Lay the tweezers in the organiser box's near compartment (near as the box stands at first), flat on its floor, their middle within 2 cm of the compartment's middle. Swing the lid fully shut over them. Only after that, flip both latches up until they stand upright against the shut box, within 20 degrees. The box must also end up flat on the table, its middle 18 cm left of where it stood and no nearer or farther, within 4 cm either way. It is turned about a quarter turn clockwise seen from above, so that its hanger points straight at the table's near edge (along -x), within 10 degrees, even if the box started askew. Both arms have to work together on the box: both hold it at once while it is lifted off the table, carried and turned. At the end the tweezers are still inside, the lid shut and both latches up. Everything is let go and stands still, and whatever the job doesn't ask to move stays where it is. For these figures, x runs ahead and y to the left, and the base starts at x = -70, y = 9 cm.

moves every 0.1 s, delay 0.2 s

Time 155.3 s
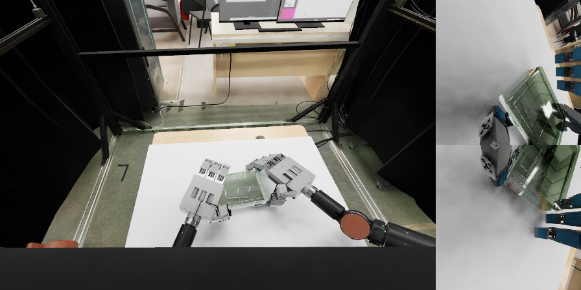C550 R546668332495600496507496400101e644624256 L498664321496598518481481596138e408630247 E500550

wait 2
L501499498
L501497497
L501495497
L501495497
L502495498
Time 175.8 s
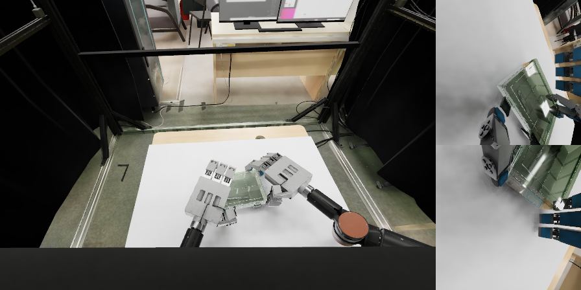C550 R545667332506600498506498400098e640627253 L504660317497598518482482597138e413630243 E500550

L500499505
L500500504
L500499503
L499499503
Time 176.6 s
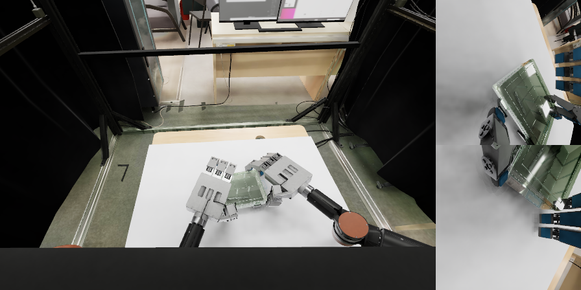C550 R545667332506600498506498400098e640627253 L504659320496598518482482597138e414629245 E500550

L499499502
L499499502
L500499502
L500499502
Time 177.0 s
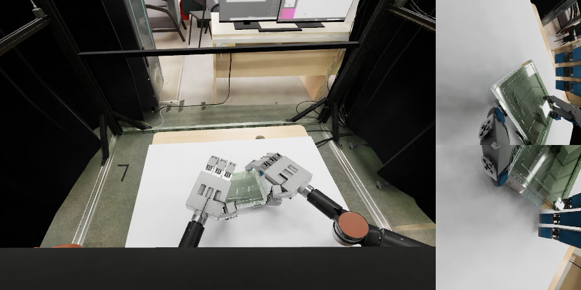C550 R545667332506600498506498400098e640627253 L504659321496598518482482597138e414629245 E500550

L499500502
L499500503
L499499503
L499499502
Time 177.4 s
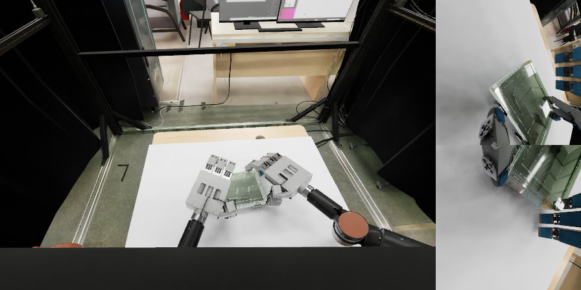C550 R545667332506600498506498400098e640627253 L503659322496598518482482597139e414629246 E500550

L499499502
L500500502
hold
hold
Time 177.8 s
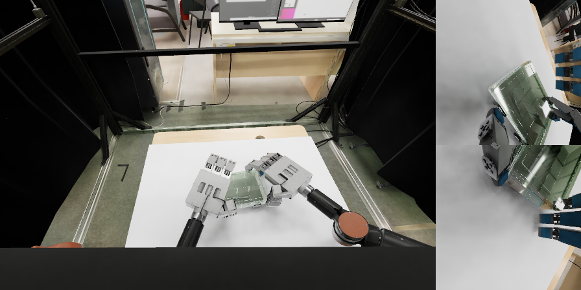C550 R545667332506600498506498400098e640627253 L503658323497598518482482597139e413629246 E500550

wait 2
L496500496
L492501491
L495502494
L494503498498498499500
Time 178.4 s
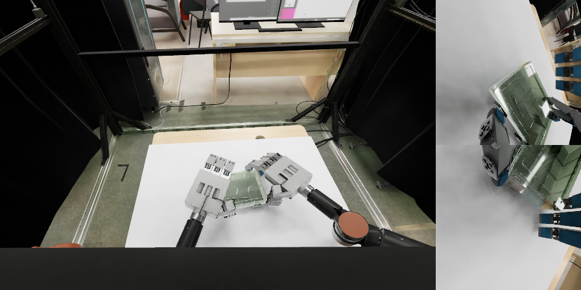C550 R545667332506600498506498400098e640627253 L502659321496598518482482597138e413629245 E500550

L491504498497497498500
L491505498497497498500
L492505498497498498500
L494503499
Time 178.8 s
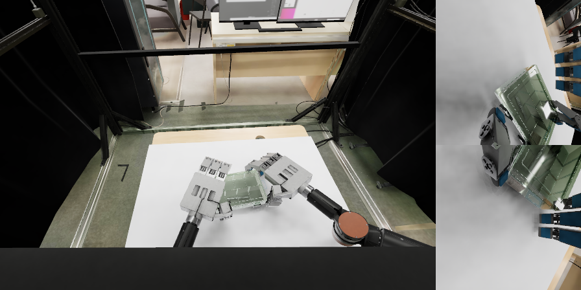C550 R545667332506600498506498400098e640627253 L498660320499599514478486597138e410631243 E500550

L495503500497498499500
L495504500496498499500
L495504500497498499500
L495504500498498499500
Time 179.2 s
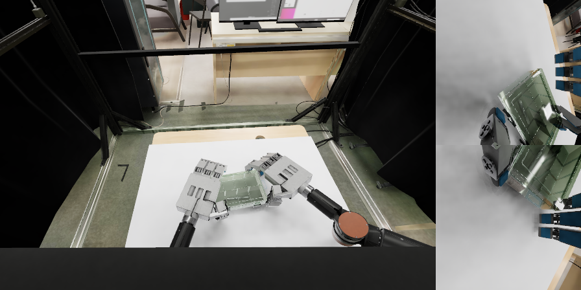C550 R545667332506600498506498400098e640627253 L497662320500600510476491597138e410631241 E500550

L496504500498498499500
L496503500498499499500
L496502500498499499500
L497502500
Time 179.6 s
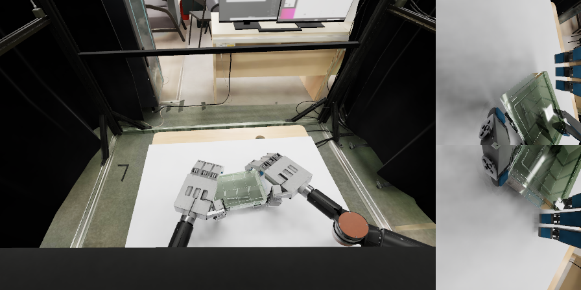C550 R545667332506600498506498400098e640627253 L495663320502600506473494596138e409631240 E500550

L499503500498499499500
L499503501
L499502501498499499500
L499502501
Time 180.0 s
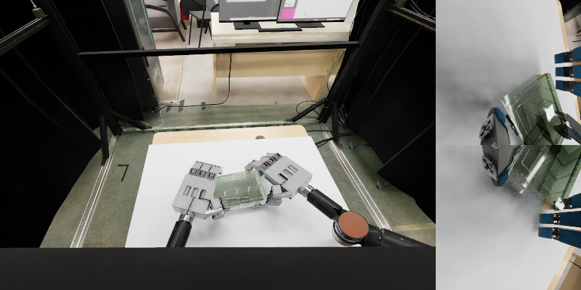C550 R545667332506600498506498400098e640627253 L494664320503600504472497596138e409631240 E500550

L499502501499499499500
L499503501498498499500
L499503500
L499503500
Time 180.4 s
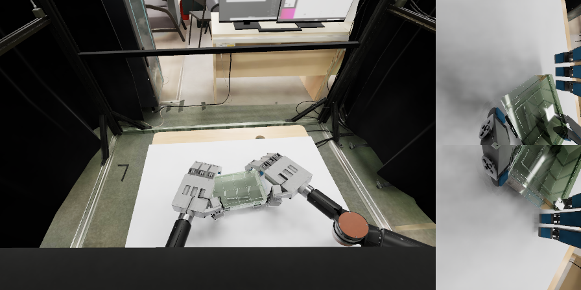C550 R545667332506600498506498400098e640627253 L494665321505600502470500595138e409631240 E500550

L499503501499499500500
L499503501498499499500
L499503500
L499502501499499500500
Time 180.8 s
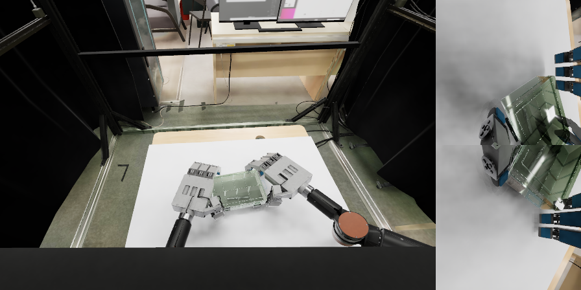C550 R545667332506600498506498400098e640627253 L493666321506600500469502595138e410631240 E500550

L499502501498499500500
L499502500e500500506
Le499500506
hold
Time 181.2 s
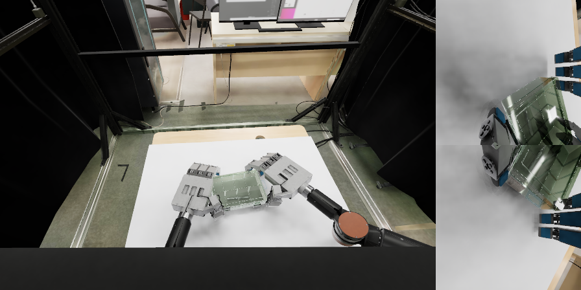C550 R545667332506600498506498400098e640627253 L493667321507600498468504595138e410631240 E500550

hold
hold
R500500500500500500540 L501502500500499500460
R500500500500500500540 L501502500500499500460
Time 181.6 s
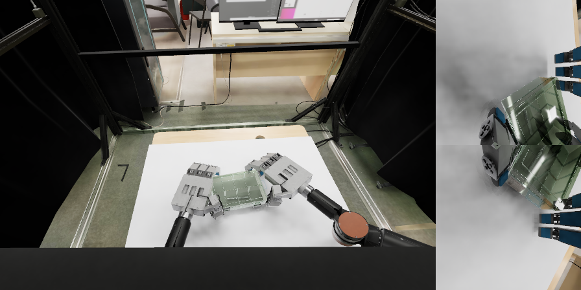C550 R545667332506600498506498400108e640627253 L493667321507600498468504595124e410631241 E500550

R498499499502498501522 L500501500499500500494
R497498498504497502509 L500501500
R498499499505497501505
R499499499504498501500 L500500499
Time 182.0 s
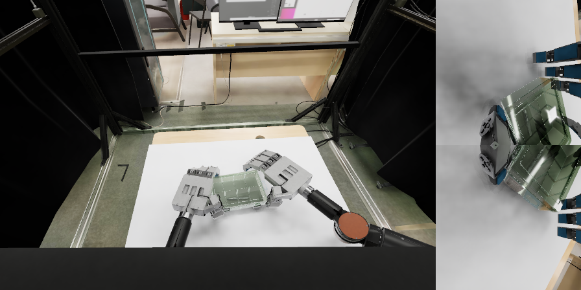C550 R544667331504600501509501400137e641627254 L493667321507600497468505595103e410631241 E500550

R499499499504498501500
R498499499504498501500
R499499500503498500500
R499499499503498501500
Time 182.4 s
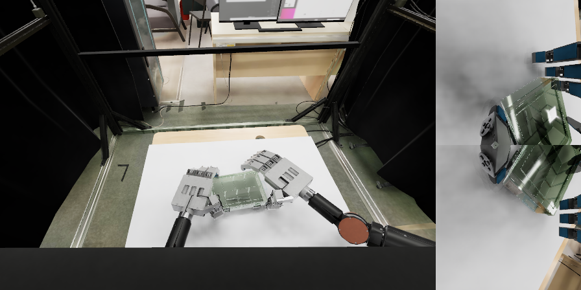C550 R543666331502600507512507401138e644625256 L493667321507600497468505595103e410631241 E500550

R499499499503498501500
R500500499503498500500
Le498500506
R499500500502499501500 Le498500506
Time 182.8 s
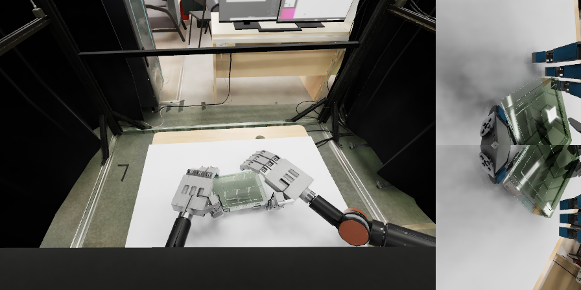C550 R543666330500599511515511402139e645623258 L493667321507600497468505595103e410631241 E500550

R498499500502499501500
R499500499502498500500
R499499499503498501500
R500499500503498501500
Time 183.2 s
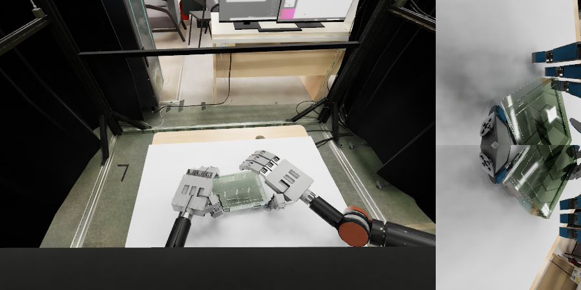C550 R542665330498599513517513402139e646622260 L493667321507600497468505595103e410631242 E500550

R499499499502498501500
R499499499503499501500
hold
hold
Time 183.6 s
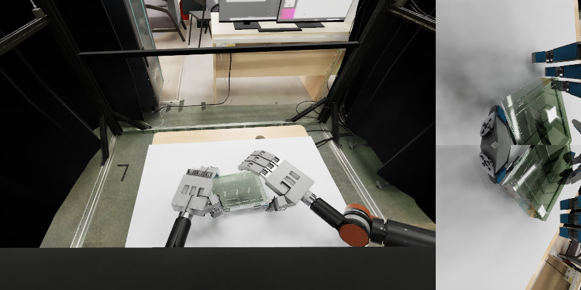C550 R541665329496598518519518403139e647621261 L493667321507600497468505595102e409631242 E500550

hold
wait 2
R500501501
R500502501
R500503500
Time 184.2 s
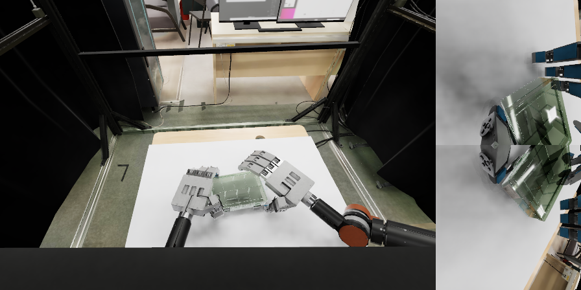C550 R542665329496598518519518403139e647621261 L493667321507600497468505595102e409631242 E500550

R501503500
R501502501500500499500
R500502501
hold
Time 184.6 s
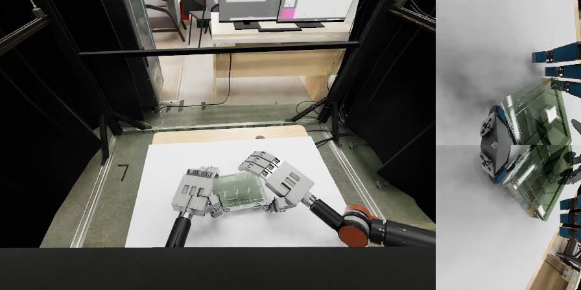C550 R542666330497598518519518404139e647621261 L493667321507600497468505595102e409631242 E500550

R500502500
R500502500
R500502500
R500502500
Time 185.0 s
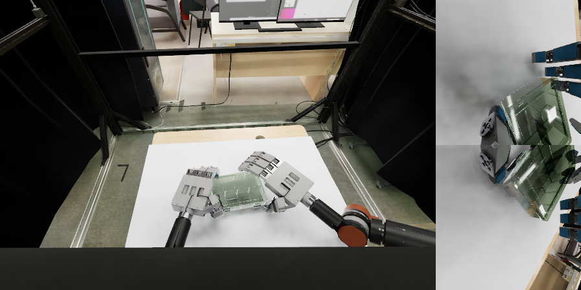C550 R542667330497598518519518404139e646621262 L493667321507600497468505595102e409631242 E500550

R500502500
R500502500
R500502500
R500500500
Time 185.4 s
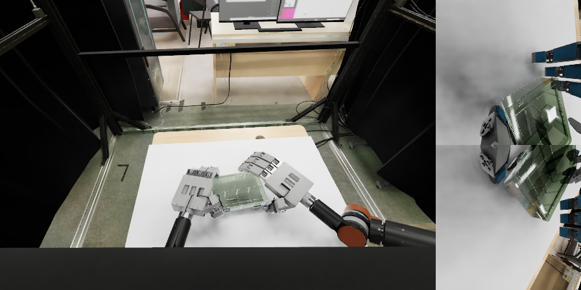C550 R542667329497598518519518403139e646621262 L493667321507600497468505595102e409631242 E500550

hold
R500500500
hold
R500499500
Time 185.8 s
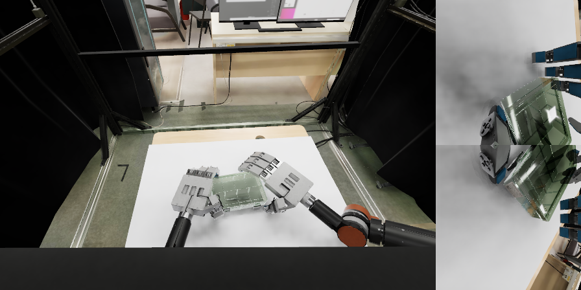C550 R542667329497598518519518404139e646621262 L493667321507600497468505595102e409631242 E500550

R500498499
hold
R500499501
R500500502
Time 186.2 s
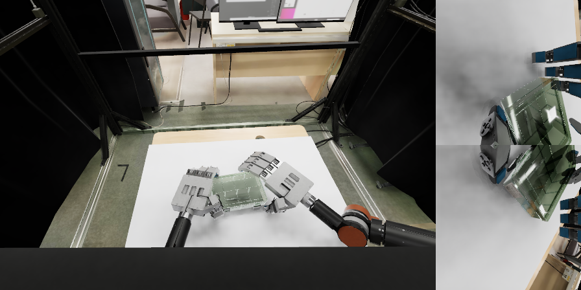C550 R542667329497598518519518404139e647621262 L493667321507600497468505595102e409631242 E500550

hold
R500500502
R499500503
R499500501
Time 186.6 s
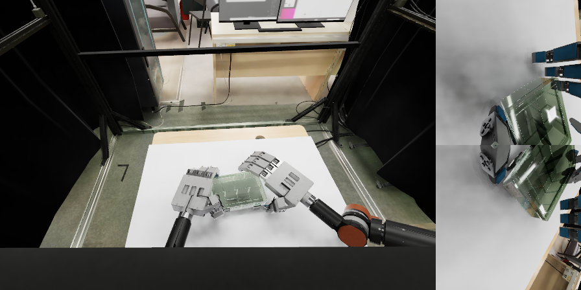C550 R542667330497598518519518403139e646621262 L493667321507600497468505595102e409631242 E500550

R500500501
R500500502
R500500503
R499500502
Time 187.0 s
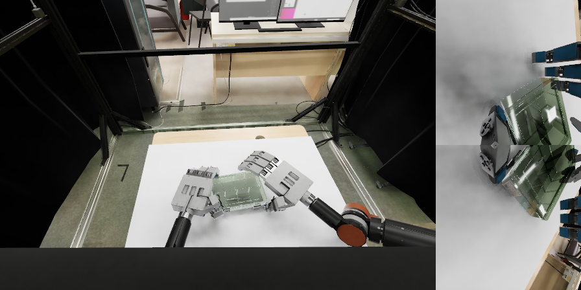C550 R542667331497598518519518404139e646621262 L493667321507600497468505595102e409631242 E500550

R500500500
R500500500
hold
hold
R500500499
R500500498
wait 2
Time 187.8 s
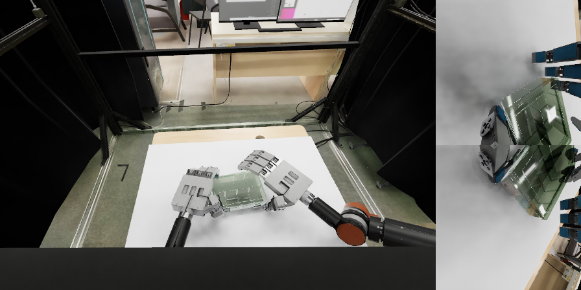C550 R541667331497598518519518404140e646621263 L493667321507600497468505595102e409631242 E500550

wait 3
R500500499
R499500499
R498500500
R497500500
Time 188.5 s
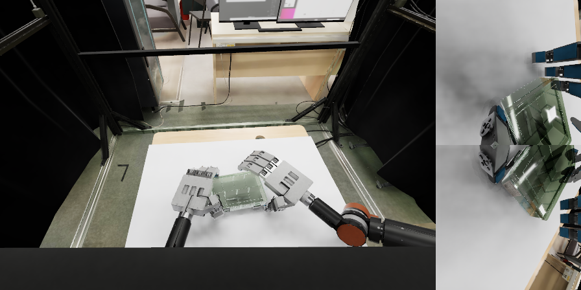C550 R541667330497598518519518404140e646621262 L493667321507600497468505595102e409631242 E500550

R498500499
R498500499
R498500499
hold
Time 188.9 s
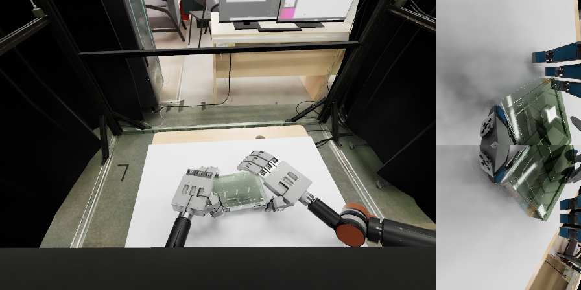C550 R540666330497598518519518404140e645621262 L493667321507600497468505595102e409631242 E500550

R498501500
R498501500
R498500499
R497500499
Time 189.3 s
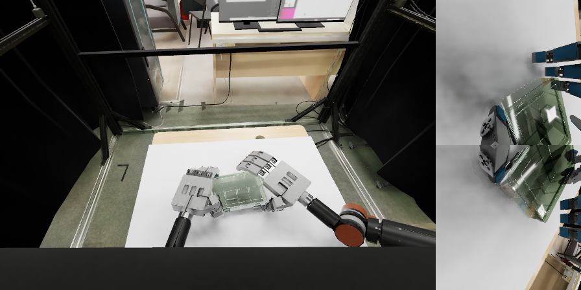C550 R540667330497598518519518404140e645622262 L493667321507600497468505595102e409631242 E500550

R498500499
R498500499
R498500500
hold
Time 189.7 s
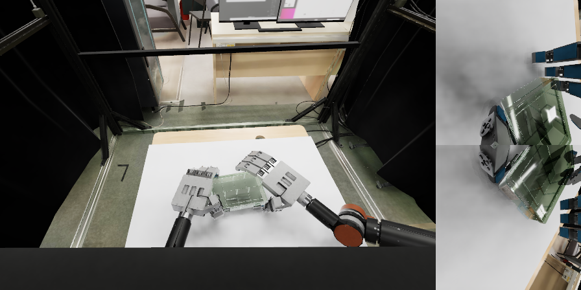C550 R539667330497598518519518404140e644622262 L493667321507600497468505595102e409631242 E500550

R499500499
R498500499
R497500499
R497500499
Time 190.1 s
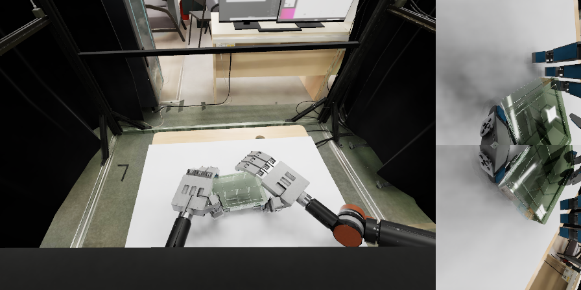C550 R538667330497598518519518404140e644622262 L493667321507600497468505595102e409631242 E500550

hold
R500500500
hold
hold
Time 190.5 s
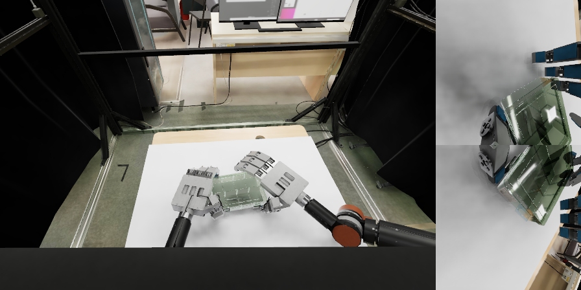C550 R538667330497598518519518404140e643623262 L493667321507600497468505595102e409631242 E500550

hold
R499500500
R498500501
R499500498
R500500495
R500500494
R500500493
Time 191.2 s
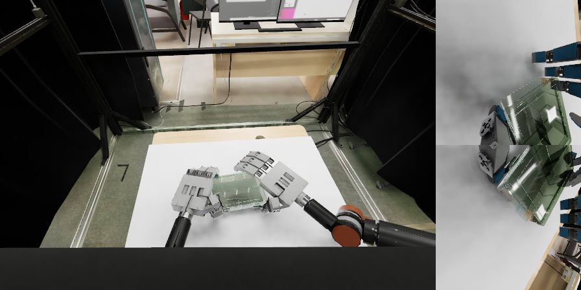C550 R538667329497598518519519404140e643623262 L493667321507600497468505594102e409631242 E500550

R503500496
R506500500
R503500505
R500501509
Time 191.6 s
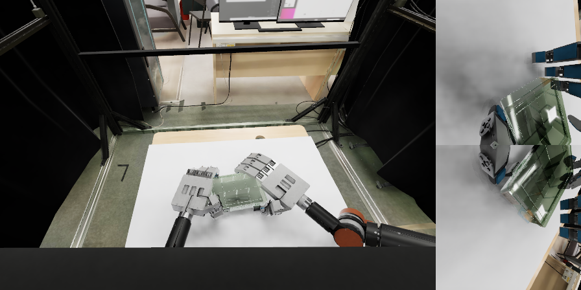C550 R539666327497598518519518403139e644623261 L493667321507600497468505595102e409631242 E500550

R497500505
R495500501
R497499497
R500497494
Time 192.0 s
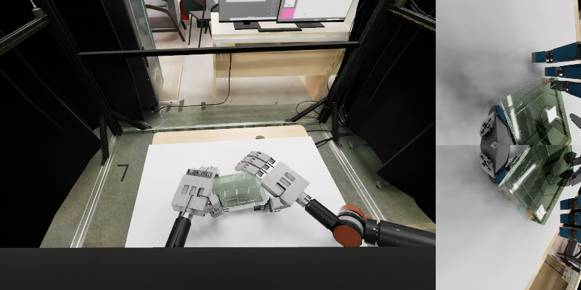C550 R538666330497598518519519404139e644622262 L493667321507600497468505595102e409631242 E500550

R500498496
R500497496
R501494494
R501492494
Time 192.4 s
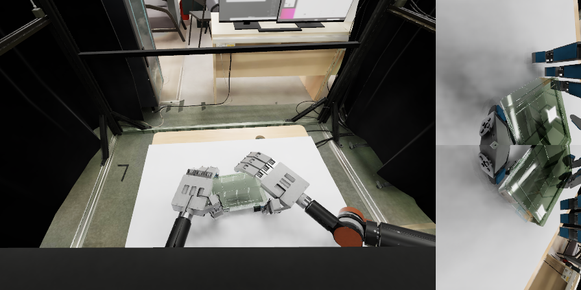C550 R538665328497598518519519404139e644623260 L493667321507600497468505595102e409631242 E500550

R500490495
R499489498
R499489500
R499494500
